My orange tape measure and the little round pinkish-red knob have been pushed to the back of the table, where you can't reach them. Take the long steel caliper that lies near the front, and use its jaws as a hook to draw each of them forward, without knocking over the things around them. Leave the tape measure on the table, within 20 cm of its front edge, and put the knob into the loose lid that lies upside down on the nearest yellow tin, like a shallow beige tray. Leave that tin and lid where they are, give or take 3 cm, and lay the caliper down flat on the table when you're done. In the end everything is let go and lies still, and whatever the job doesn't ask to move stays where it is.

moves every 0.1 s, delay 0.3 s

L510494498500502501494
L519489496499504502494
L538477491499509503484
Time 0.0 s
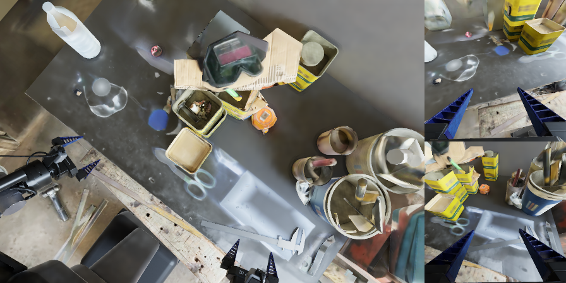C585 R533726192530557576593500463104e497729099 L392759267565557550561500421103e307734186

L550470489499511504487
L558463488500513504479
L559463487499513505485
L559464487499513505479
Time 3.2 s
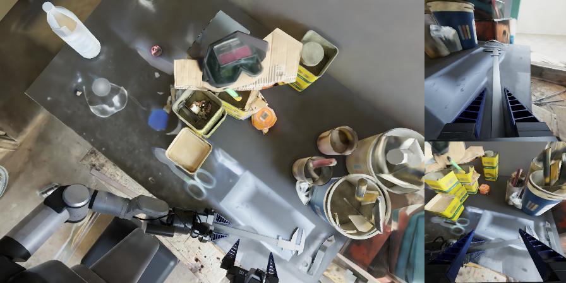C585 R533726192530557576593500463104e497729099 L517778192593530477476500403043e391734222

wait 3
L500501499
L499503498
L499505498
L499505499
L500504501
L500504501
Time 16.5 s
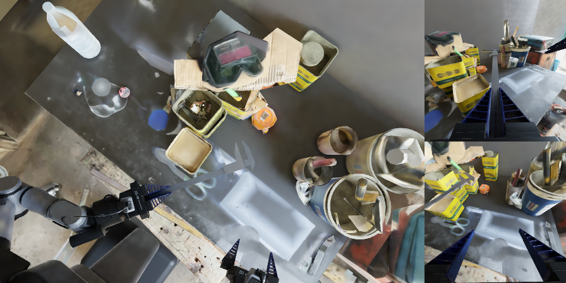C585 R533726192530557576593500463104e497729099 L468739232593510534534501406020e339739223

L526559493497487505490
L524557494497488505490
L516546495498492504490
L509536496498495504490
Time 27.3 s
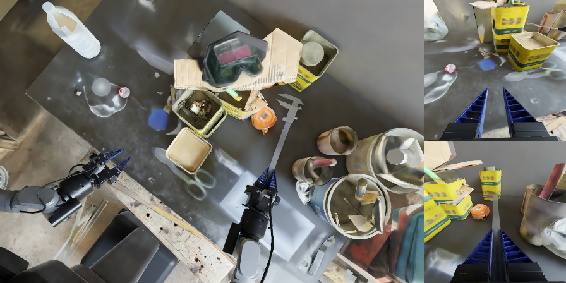C585 R553759250536524590593501463020e508715128 L422763263567545559566501424037e311719222

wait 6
R503508500498499501490
R506517501495499502490
R508524500493498502490
R507524499493496502490
R500515493495493501490
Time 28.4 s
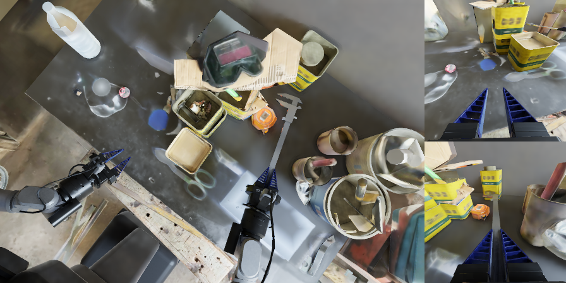C585 R553760251535526590593501464020e508714129 L422763263567545559566501424037e311719222

R494506487498492500490
R491502475499492500490
R489502465499493501490
R487502461500493501490
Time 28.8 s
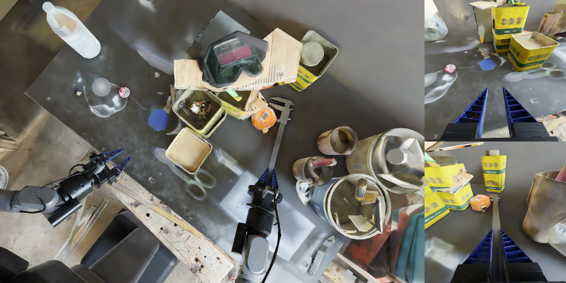C585 R554767250527533590596500472020e509711132 L422763263567545559566501424037e311719222

R485501462500494501490
R481501460500496501490
R477501458500497500490
R472503458
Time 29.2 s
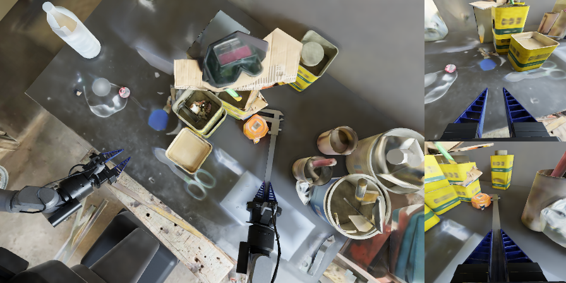C585 R549767236517534593598500482020e511710118 L422763263567545559566501424037e311719222

R471502458
R469501459
R469501459
R469501459
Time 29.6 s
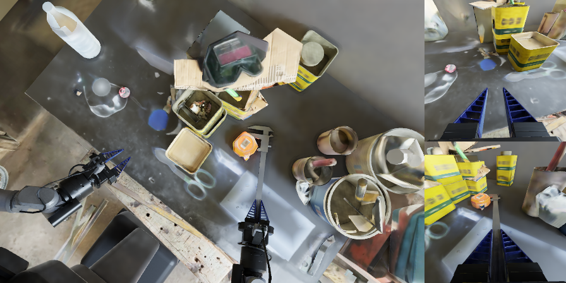C585 R541767220514534593599500485020e509709099 L422763263567545559566501424037e311719222

R469501459
R469501459
R468501459500501501490
R468501459
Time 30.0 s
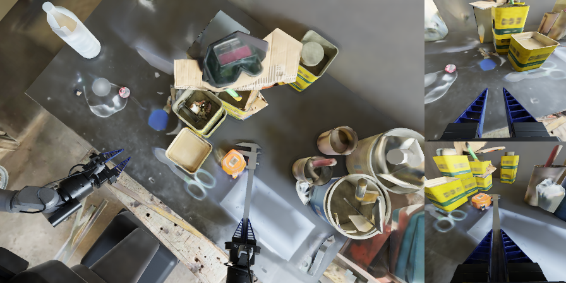C585 R529767203514534593599500485020e501709082 L422763263567545559566501424037e311719222

R468502459500502502490
R470501462
R471501464
R478500474
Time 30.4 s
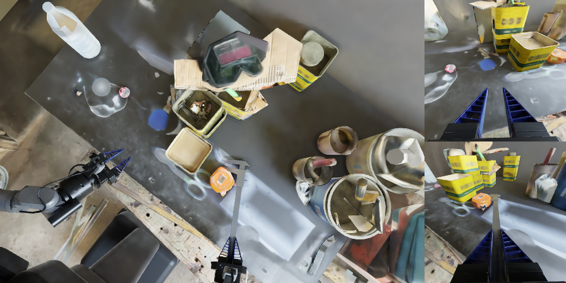C585 R517767187515534593599499484020e488708066 L422763263567545559566501424037e311719222

R485501482
R492500492
R495500497e500495498
R497499500e502496500
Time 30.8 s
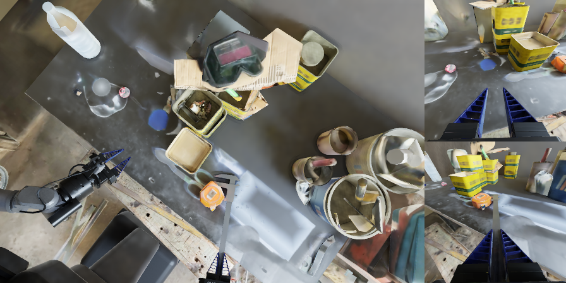C585 R508767174516534593599500483020e476705057 L422763263567545559566501424037e311719222

R496501500
R496501500
R496501500
R497501500
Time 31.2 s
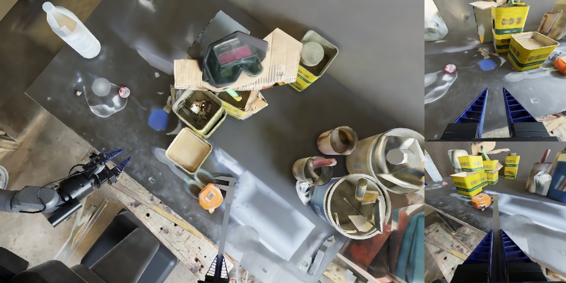C585 R508767173516534593598500483020e474704056 L422763263567545559566501424037e311719222

R498501499
hold
hold
hold
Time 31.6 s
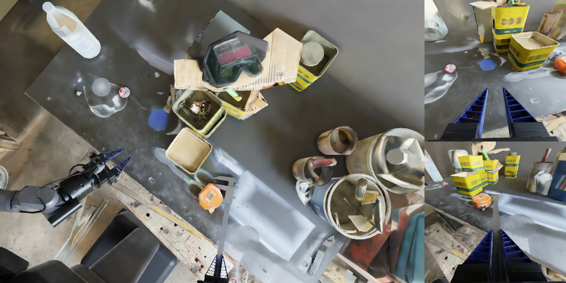C585 R507767173516534593599500483020e474705056 L422763263567545559566501424037e311719222

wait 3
R505499505501503500490
R511497509503506499490
R517499523505509498490
R520504533505511498490
R523508545506512498490
R525511551506512498490
R523510549506511498490
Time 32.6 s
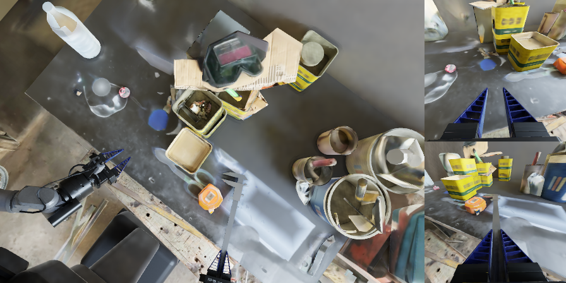C585 R512767178526530592596500473020e472714059 L422763263567545559566501424037e311719222

R521508544505510498490
R515511530503508498490
R509513519502505499490e485524527
R504516508
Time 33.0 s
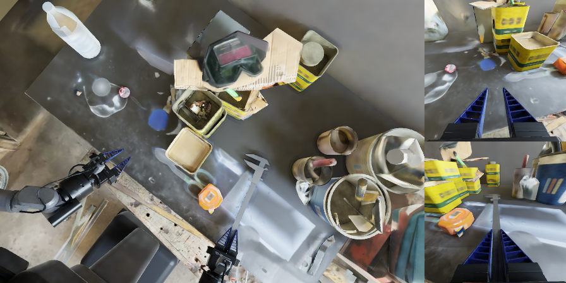C585 R522772197542522588590501457020e470735074 L422763263567545559566501424037e311719222

R503513503
R502507500
R501501500
R501498501
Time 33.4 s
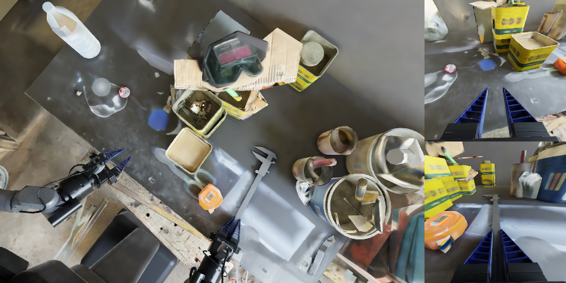C585 R524778204547519586587501451020e465744084 L422763263567545559566501424037e311719222

R501499501
R501498501
R501498501
R501498501
R501498501
R501498501
R501498501
R501498501
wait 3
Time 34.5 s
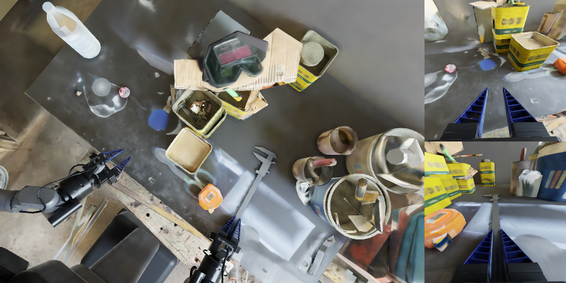C585 R525779204548519586587501451020e464745085 L422763263567545559566501424037e311719222

hold
R500502500
R500505500499500500490
R500505500499500500518
R499503500499499500518
R499503499499500501515
R499504498
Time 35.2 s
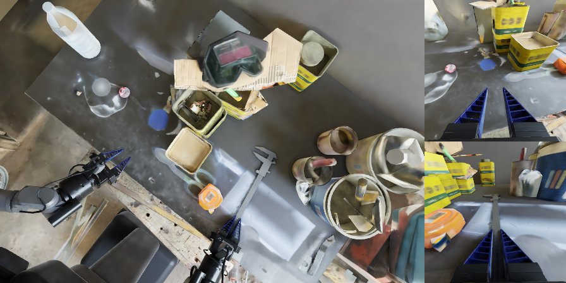C585 R525779204548519586587501451020e464745085 L422763263567545559566501424037e311719222

R498505499
R499505498
R499506498
R499496497496500502500 L497501512499498501500
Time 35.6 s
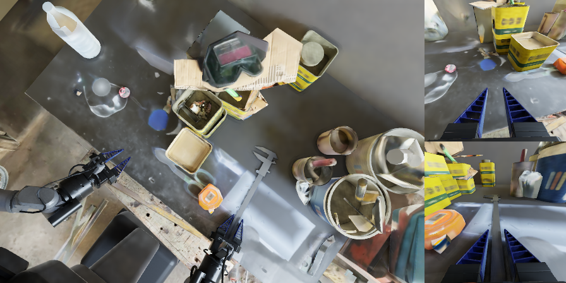C585 R525779204548519586587500451036e466744085 L422763263567545559566501424037e311718222

R499486497493500504500 L495503524497496502500
R497467493490499506500 L491504545496493504511
R495459488488499507500 L489506558494492506511
R494459482489499505500 L488504566494491507514
R495467477490499505500 L488504566495491506509
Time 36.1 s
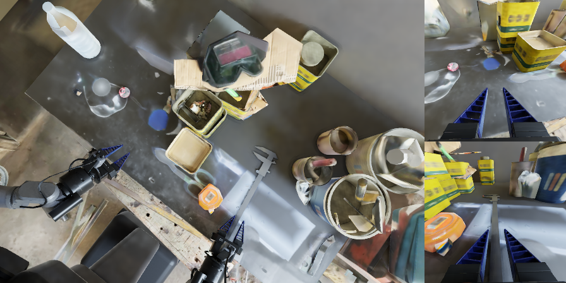C585 R526774203547527584587501451036e474738082 L421764270564549559568499427039e312716226

R497480480493500504500 L487506565494491506513e521492519
R500487487495500502500e508479493 L486508565493490507509
R500498491497501501500 L488505560494491506511
R502501495 L489505554495492505507
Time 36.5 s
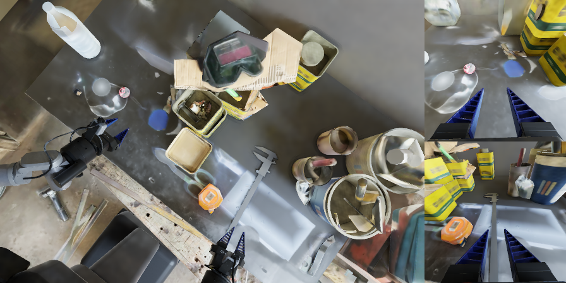C585 R524759197543542580588501452036e491720076 L417767291553559561576498435055e318709234

R500506497e501497499 L491504538496494504506
R501505497e502496500 L494502525498496503500
R501505497 L497502512
R501505497 L499502503
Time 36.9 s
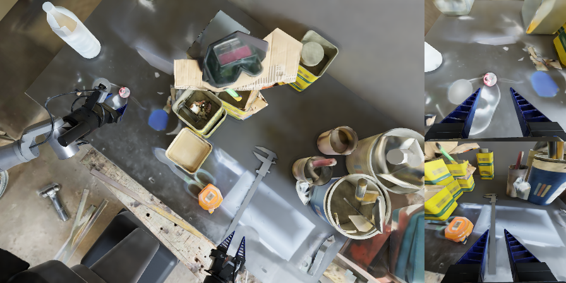C585 R524755194543544579588500452036e493716075 L411770316540570560583500445070e329707242

R501505497
R501505497
R501504497
R500503498
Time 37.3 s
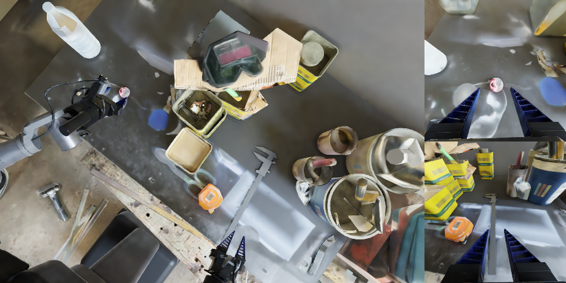C585 R524755194543544579588500452036e493715075 L410770321537571560585501447071e332707243

R500502499
hold
hold
hold
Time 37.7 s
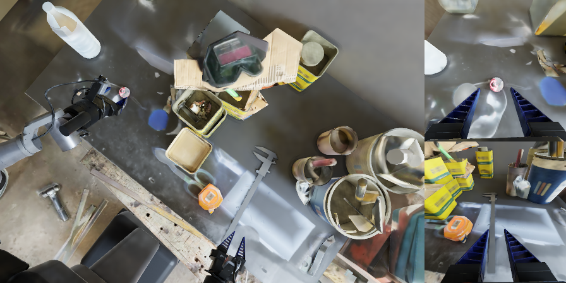C585 R524756194543545578587500451036e493715075 L410771321537571560585501447071e333708243

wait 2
L502507503
L504514506
L505520508
L506521510
L505518508
L503512507
L501505505500499500460
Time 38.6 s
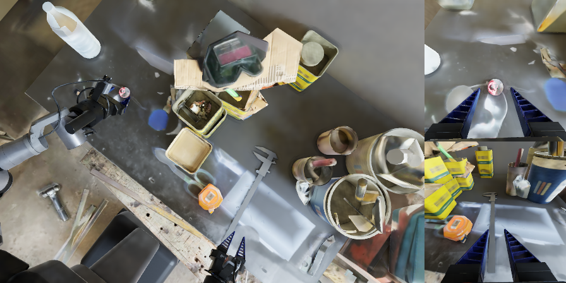C585 R524756194543545578587500451036e493715075 L413777323537571560585501447071e336711244

L499501503500500500460
L499500502500500500460
L498500501500500500460
L499500501500500500460
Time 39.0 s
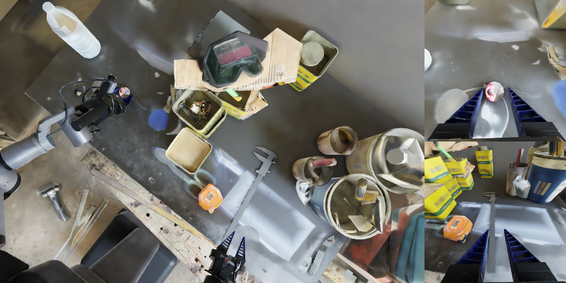C585 R524756194543545578587500451036e493715075 L414781325537571560585501447050e340714244

L499500501500500500460
hold
hold
hold
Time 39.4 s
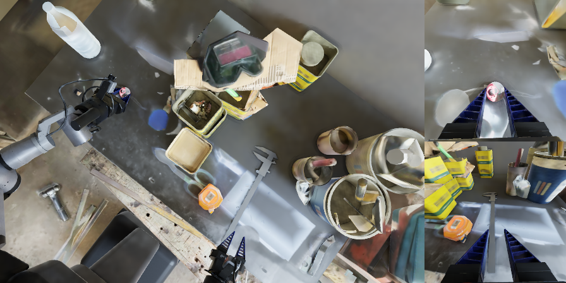C585 R524756194543545578587500451036e493715075 L414781325537571559585501447041e339713244

hold
L502489496
L505478491500501500490
L514457483501503499490
L518444477501504499490
L525438473501506499490
L527441470501506499490
L536451465501508499490
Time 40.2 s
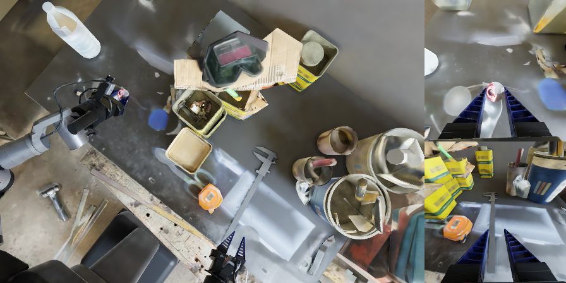C585 R524756194543545578587500451036e493715075 L416770320537572559584501446041e337709245

L544461460500509499490e519500506
L551477456500510499490e529510505
L555488457500511499490
L556497456500511500490
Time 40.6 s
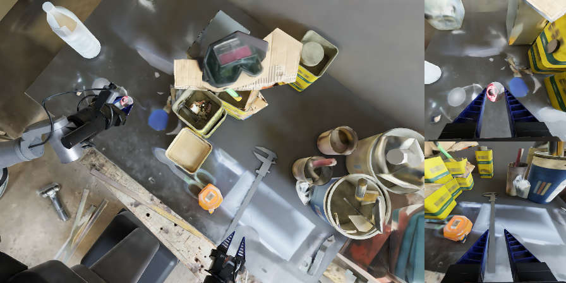C585 R524756194543545578587500451036e493715075 L428750307542572555579501438041e339701247

L556499457500510500490
L555500456500510500490
L554499458500510500490
L547500463500509500490e540511492
